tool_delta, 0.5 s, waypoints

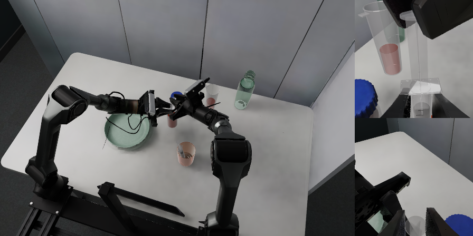R -12 926 653, -67 32 67, 72 7 69, 17. L -32 999 654, 95 30 13, 13 0 -99, 16. Camera 1119, 0 85 52, 100 0 0

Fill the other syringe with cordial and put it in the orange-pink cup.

R500499500501500499483 L502501499500501499523
